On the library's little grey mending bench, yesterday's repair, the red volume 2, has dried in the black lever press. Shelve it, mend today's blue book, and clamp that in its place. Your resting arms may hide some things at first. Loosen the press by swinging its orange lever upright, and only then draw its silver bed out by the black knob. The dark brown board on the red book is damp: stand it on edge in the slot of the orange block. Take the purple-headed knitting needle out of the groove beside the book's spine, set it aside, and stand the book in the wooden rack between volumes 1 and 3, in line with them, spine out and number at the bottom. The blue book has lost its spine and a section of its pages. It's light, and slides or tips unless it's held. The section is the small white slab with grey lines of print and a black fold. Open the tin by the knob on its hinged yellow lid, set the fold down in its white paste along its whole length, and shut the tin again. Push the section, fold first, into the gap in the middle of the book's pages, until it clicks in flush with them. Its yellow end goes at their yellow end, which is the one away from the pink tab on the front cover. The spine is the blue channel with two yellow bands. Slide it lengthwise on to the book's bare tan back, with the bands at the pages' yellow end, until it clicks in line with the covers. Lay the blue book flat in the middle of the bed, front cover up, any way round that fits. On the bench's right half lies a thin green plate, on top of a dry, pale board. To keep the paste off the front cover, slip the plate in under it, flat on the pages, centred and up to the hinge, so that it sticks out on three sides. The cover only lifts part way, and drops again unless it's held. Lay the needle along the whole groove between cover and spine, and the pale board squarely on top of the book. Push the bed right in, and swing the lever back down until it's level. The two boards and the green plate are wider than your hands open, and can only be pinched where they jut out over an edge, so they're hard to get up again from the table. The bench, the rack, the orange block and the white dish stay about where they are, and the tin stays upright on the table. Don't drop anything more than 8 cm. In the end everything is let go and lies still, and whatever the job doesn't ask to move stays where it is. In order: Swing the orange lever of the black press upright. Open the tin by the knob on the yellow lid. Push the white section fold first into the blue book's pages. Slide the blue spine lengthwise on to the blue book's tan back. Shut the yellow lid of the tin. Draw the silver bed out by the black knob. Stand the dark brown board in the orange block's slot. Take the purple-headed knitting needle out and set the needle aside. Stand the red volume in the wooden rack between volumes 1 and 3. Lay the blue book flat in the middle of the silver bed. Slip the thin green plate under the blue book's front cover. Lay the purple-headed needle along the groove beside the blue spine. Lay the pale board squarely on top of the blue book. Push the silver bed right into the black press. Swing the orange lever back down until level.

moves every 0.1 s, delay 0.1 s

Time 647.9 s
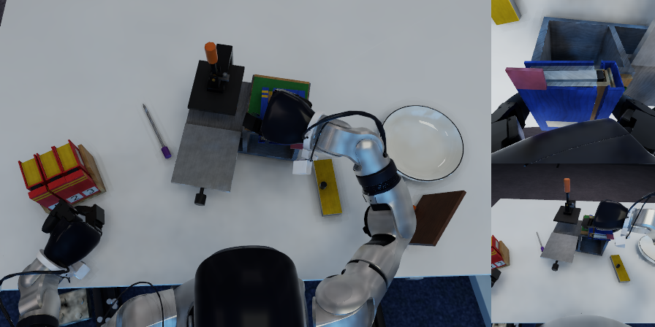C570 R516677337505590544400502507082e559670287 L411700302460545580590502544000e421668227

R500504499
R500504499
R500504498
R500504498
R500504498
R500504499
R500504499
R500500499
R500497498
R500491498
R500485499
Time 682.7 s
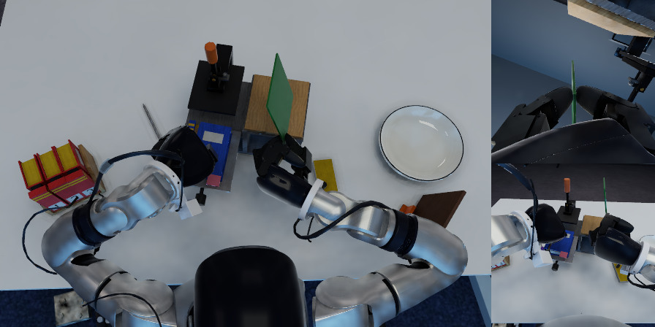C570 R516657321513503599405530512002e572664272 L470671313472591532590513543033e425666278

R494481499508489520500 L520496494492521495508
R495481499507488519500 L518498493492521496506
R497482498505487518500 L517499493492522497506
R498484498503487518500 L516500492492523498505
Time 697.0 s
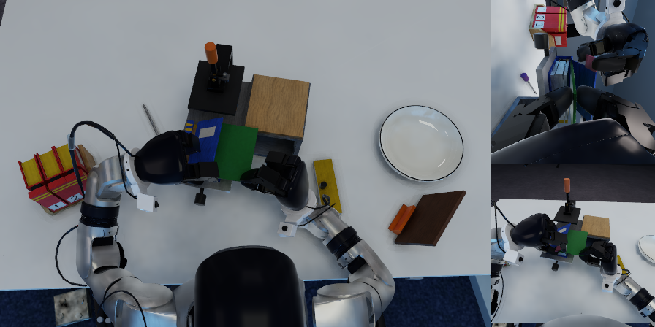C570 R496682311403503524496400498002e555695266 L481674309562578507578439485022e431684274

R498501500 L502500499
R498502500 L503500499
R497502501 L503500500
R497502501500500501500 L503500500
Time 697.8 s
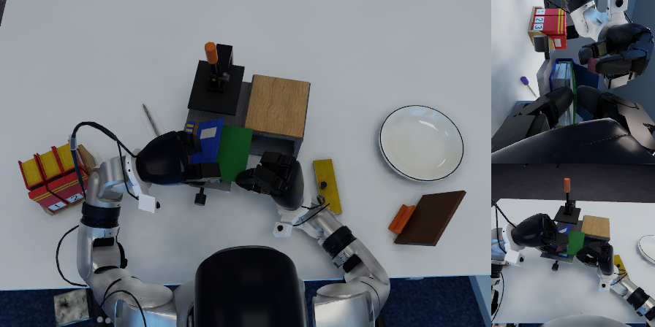C570 R494683311403502523498400499002e553696266 L481674308562578507578440485022e431684274

hold
hold
hold
hold
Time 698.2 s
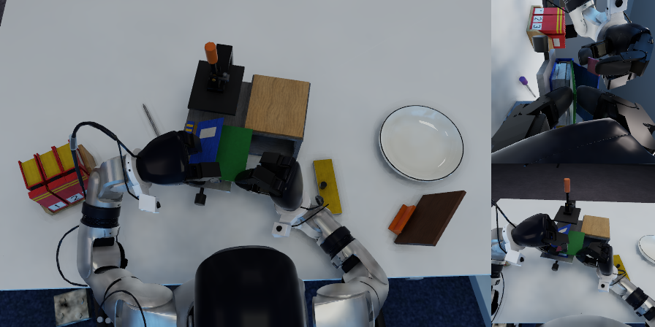C570 R493683311403500523499400499002e553696266 L481674309562578507578440485022e431684274

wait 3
R500502501500498500500
R500502501501497500500
R500503502501497500500
R500503501
R500502500
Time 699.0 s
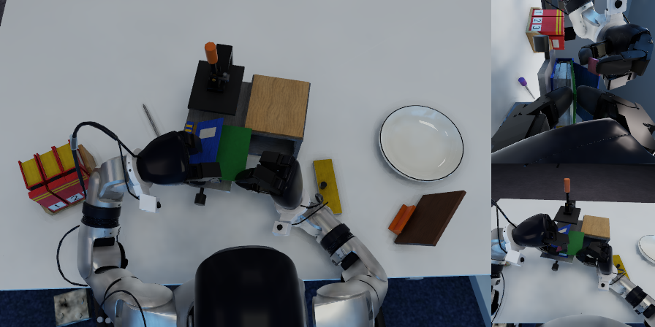C570 R493683311402499521500400498002e552696267 L481674309562578507578440485022e431684274

hold
hold
hold
R500501500501499499528
R500501500501499499528
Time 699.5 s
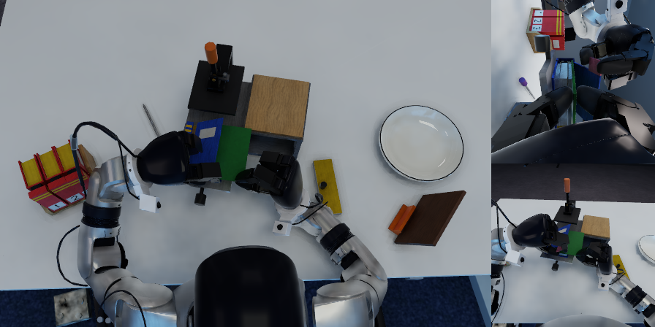C570 R493684311402499521500400498003e552696268 L481674309562578507578440485022e431684274

R500500500501499500522
R502498501501500501515
R502498501500501501510
R502497501500501501508
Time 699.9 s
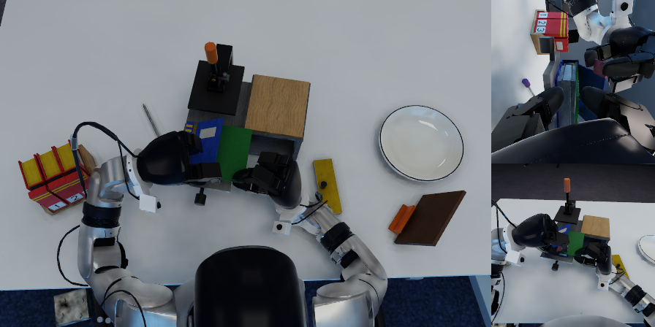C570 R493685311402501519498400497019e552696268 L482674308562578507578439485022e431684274

R502497500500501502507
R502497500501500502506
R502497500501500502505
R502497500501500502505
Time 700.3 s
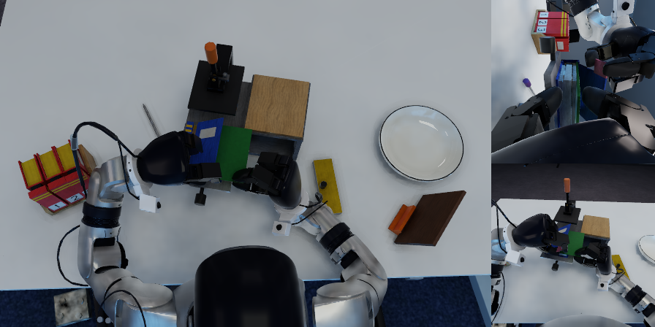C570 R493685311402502520498400498021e552696268 L482674308562578507578439485022e431684274

R502497501500500502505
R502497501500501502505
R502497501500501501505
R502497500501501501505
R502497500501500502505
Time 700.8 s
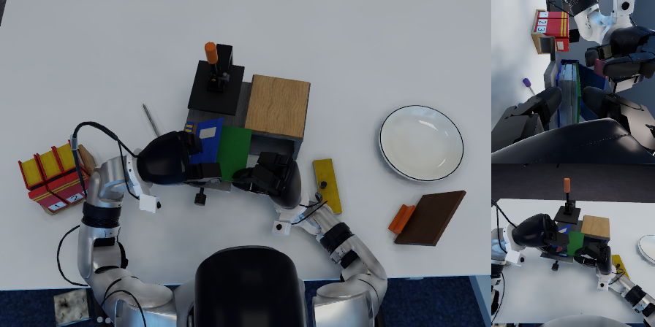C570 R493685311402502520498400498021e552696268 L482674308562578507578439485022e431684274

R502497500501500502505
R503497501500500502505
R502497501500501501505
R502497501500501501505
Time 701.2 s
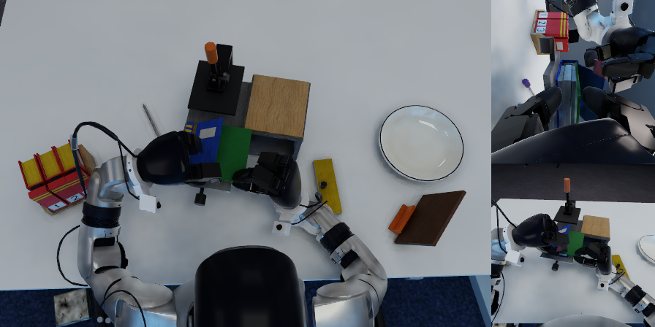C570 R493685311402502519498400498022e552696268 L482674308562578507578439485022e431684274

R502497500
R502497500
R503497500
R503497501
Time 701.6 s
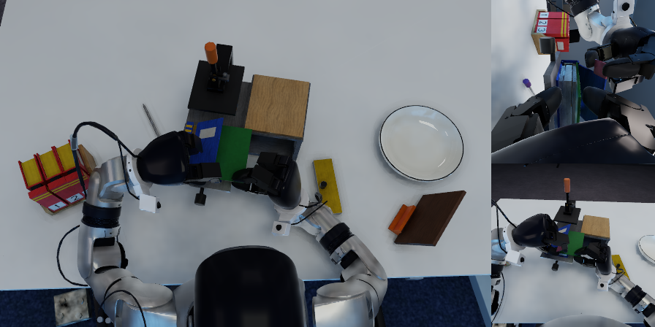C570 R493685311402502520497400498022e552696268 L482674308562578507578439485022e431684274

R503497501
R508497499 L502502500501500506500
R514497497 L503504500502500511500
R522496495 L504506499503500514500
R528495495501500503500 L504508499503500515500
R521494497501500504500 L504508499503500515500
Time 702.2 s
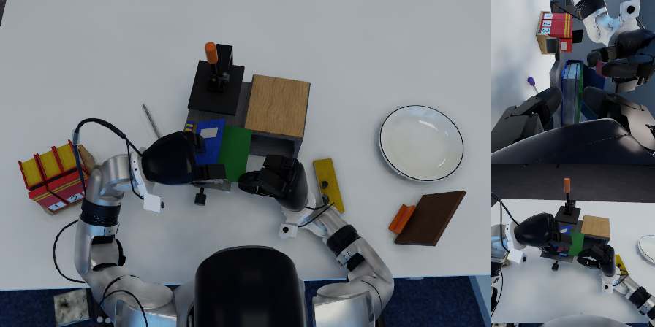C570 R497686310402504519495400497022e555695266 L482675308552585509585450483022e431682275

R512494499501501504500 L503509499502500515500
R506494501500502504500 L503509500502500515500
R505495502500502503500 L503509500502499515500
R504494502501501503500 L502506500502499510523
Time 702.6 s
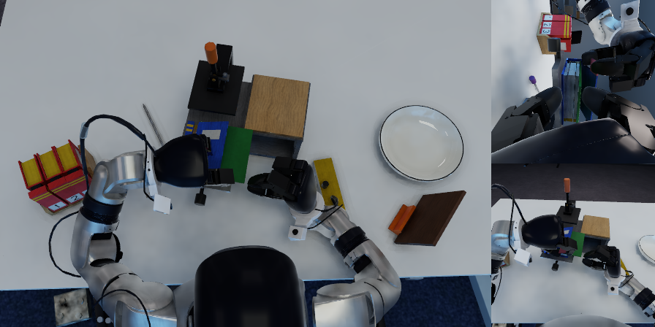C570 R500686309402503519496400497022e557694265 L483677308536592511592466481022e430679277

R504495502 L500504500500499505523
R504495502 L500503501500500502517
R504496502 L499503501500500501512
R504496502 L499502501500499500509
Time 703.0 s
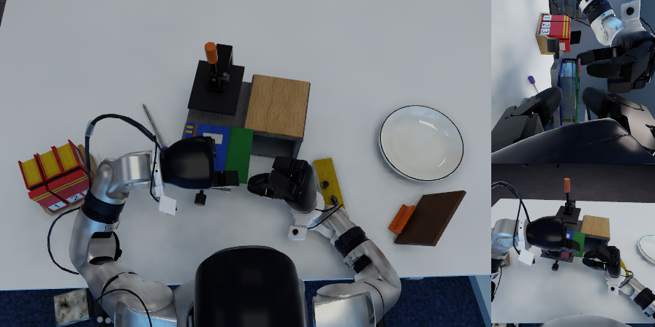C570 R500685309402503519497400497022e557694265 L483678308530594512594472481033e430678278

R504496502 L500502501499499500507
R504496502 L500502502499499500506
R504496502 L500502501499499500505
R504496502 L500502501499499500505
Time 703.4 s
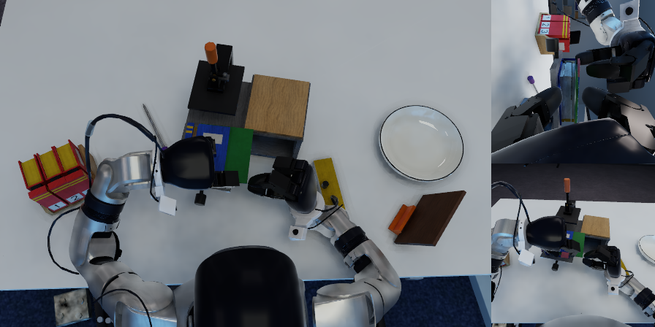C570 R500685309402502519497400497022e557694265 L483678308530594513594472481036e430678278

R503497502 L497495500499499500505
R502499501 L495488499500500500505
R501499501 L496489498500500500505
L497489498499500500505
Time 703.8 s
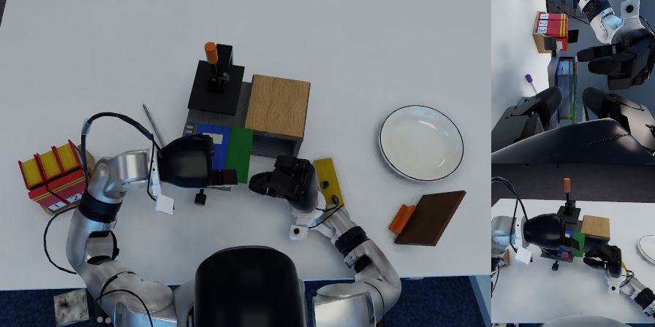C570 R501684309402501519499400496022e557694265 L482675308530595513594473481036e429676278

L496489499499499500505
Re497503497 L496488499499499500505
Re497504497 L496491499499500499505
L497492500500500499505
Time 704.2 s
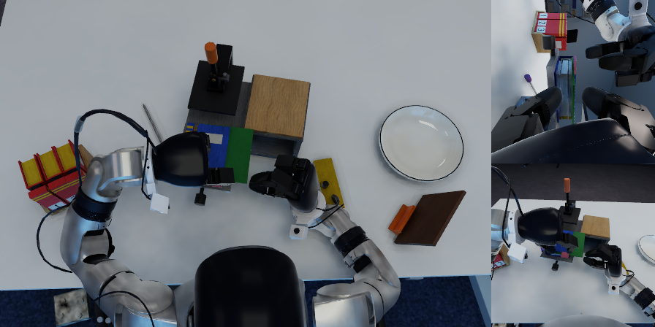C570 R501684309402500520500400497022e557694265 L481671307530595512594473481036e428673279

L496492500500499500505
R499502499 L496492501500499500505
R499502499 L496492501499499500505
L498495501499499499505
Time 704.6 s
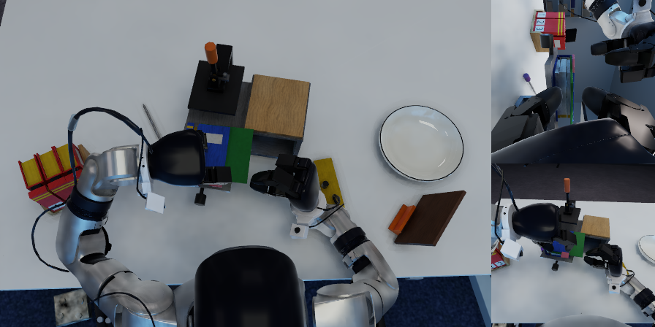C570 R501684309402499520500400497022e557695265 L480668307530595513594473480036e427671279

L498498502
L499500502
L499501501
L499501501
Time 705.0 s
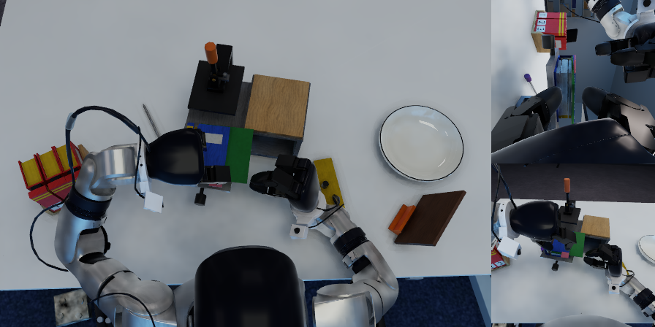C570 R501684309402500520499400497022e557695265 L480667307530594512594472481037e427671279

L499501501
L498501502
L498501502
L499501502
L499501502
L499501502
L499501501
L499501501
L499501501
L485499507498496501500
L472496513497493501500
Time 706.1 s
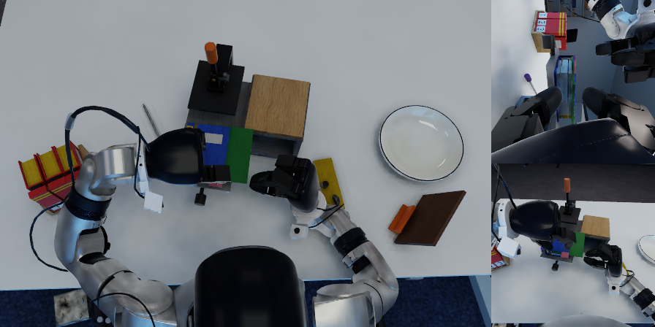C570 R501684309402500520499400497022e557695265 L480667307530595513594473481037e427670278

L465495516496491501500
L465498518495489500500
L464502519495487500500
L465504519495487500500
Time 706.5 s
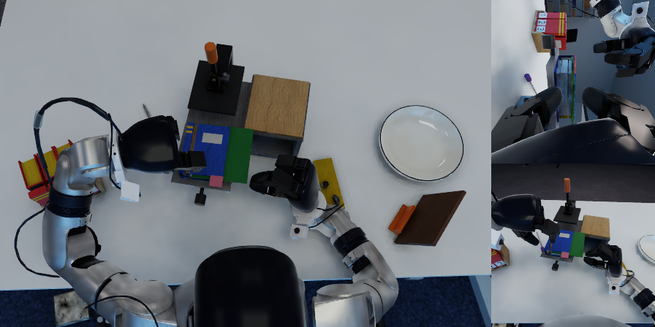C570 R501684309402500520499400497022e557695265 L468666312527596511596474494037e424667276

L466509520494486501500
L467514522493485502500
L474513518494487502500
L478518519494487503496
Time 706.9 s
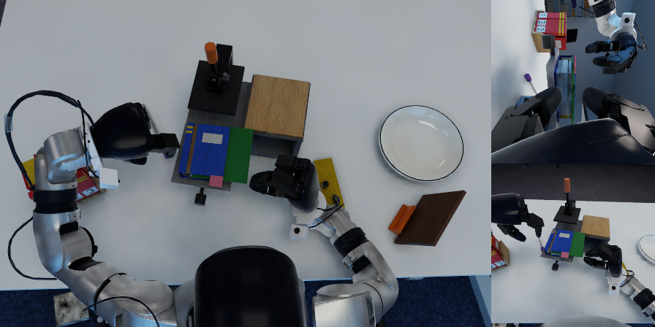C570 R501684309402500520499400497022e557695265 L456670318525597508596475512037e424667276

L480524521493486503500
L482522520494487503500
L487525520495488503500
L492530520495490504500
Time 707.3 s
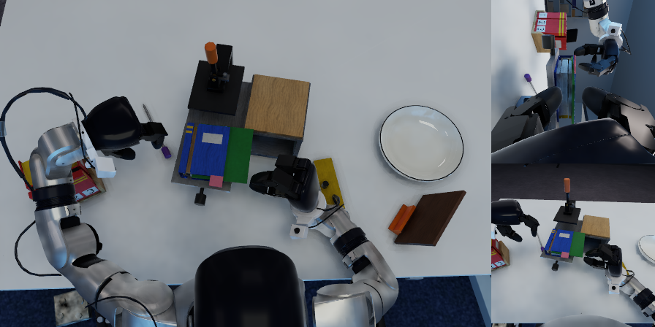C570 R501684309402500520499400497022e557695265 L450677324521598504593479528037e425668278

L494534521495490504500
L497535520495491505500
L501535519496493505500
L503532516497495505500
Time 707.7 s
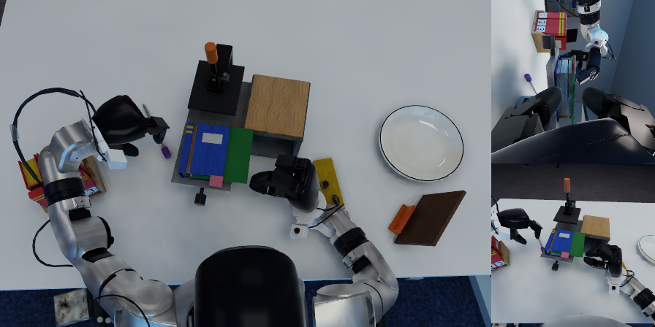C570 R501684309402500520499400497022e557695265 L448689331518598500590484540037e429670281

L501523511498497504500
L502519508498499504500
L504516507499500503500
L505517505499501503500
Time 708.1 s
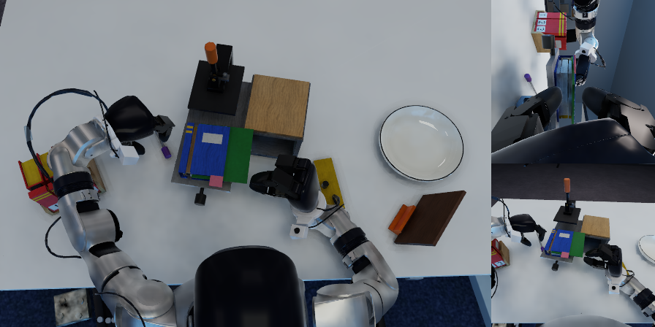C570 R501684309402500520499400497022e557695265 L449697335515599498589488544037e432670284

L504515504499501503500
L504512504499501503500
L503508502
L503507501
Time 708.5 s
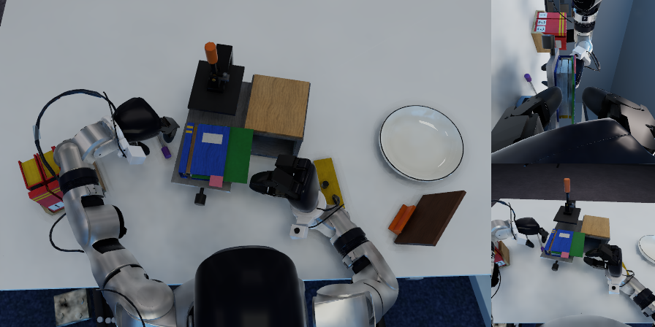C570 R501684309402500520499400497022e557695265 L450702337513599497589490544037e434670286

L503506502
L504509502
L503509501
L503506501
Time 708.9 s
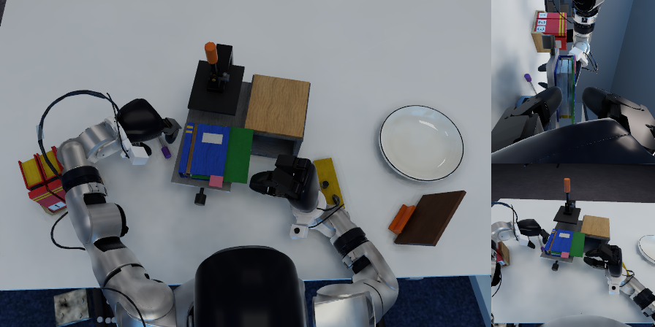C570 R501684309402500520499400497022e557695265 L451704337512599497589490544037e435669287

L502503501
L501501500
L502500500
L502500500
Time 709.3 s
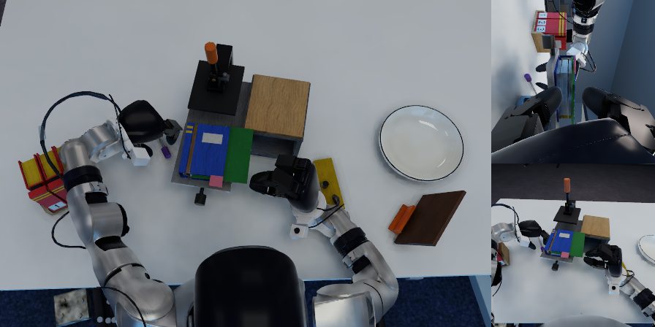C570 R501684309402500520499400497022e557695265 L451705337512599496589491544037e435669287

L502500500
L502500500
L502500500
L502500500
L502500500
hold
hold
L502500500
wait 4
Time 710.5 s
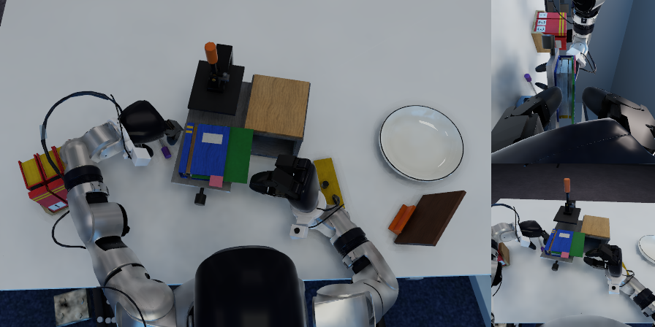C570 R501684309402500520499400497022e557695265 L451705337511599496590491543037e435669287

hold
L501504502500501501493
L502509504500502501493
L499511502498501501495e514482513
L496516498496500501500e511489508
L496516496497500501500
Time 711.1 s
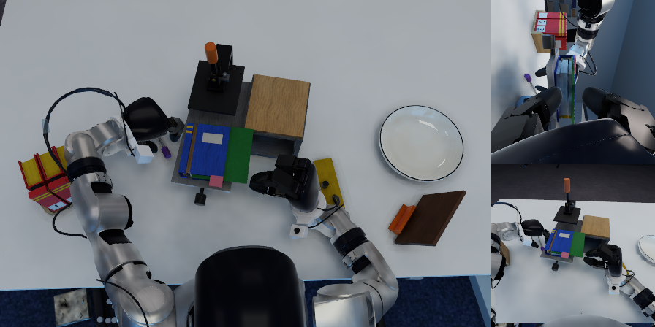C570 R501684309402500520499400497022e557695265 L452706339511599498590491542031e438665290

L497514498
L498511499
L498509499
L498509499
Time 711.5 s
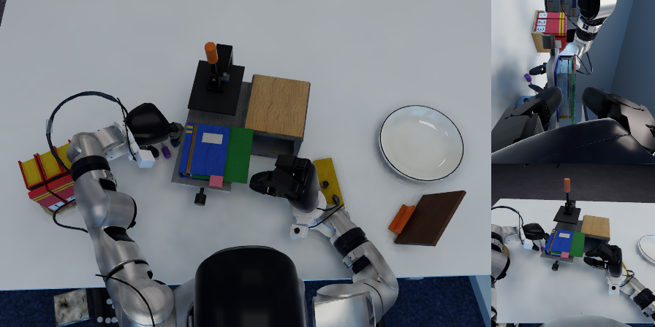C570 R501684309402500520499400497022e557695265 L453710338511599497591491541031e440665291

L498510499
L498508500
L498507499
L498506498497500501500
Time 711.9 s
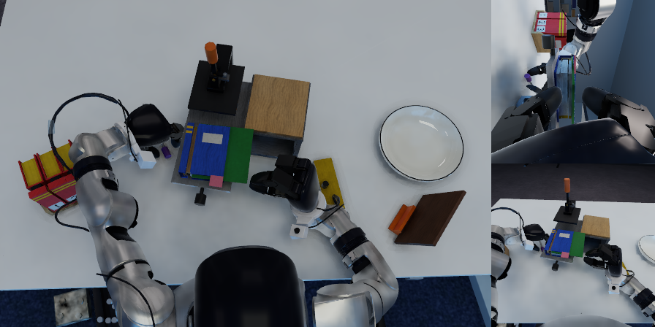C570 R501684309402500520499400497022e557695265 L453711339511599499591491541031e440665292

L498506498497500500500
L498505498
L498505498
L498505498
